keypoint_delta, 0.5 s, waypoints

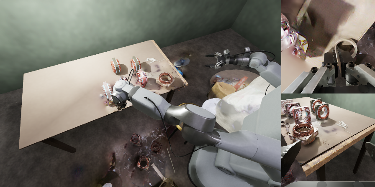R 454 654 698, -92 28 26, 27 0 96, 100. L -154 809 413, -26 95 17, 80 31 -51, 3. Camera 825, 0 84 54, 100 0 0

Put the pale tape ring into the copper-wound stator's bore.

L518475506496498500503501496
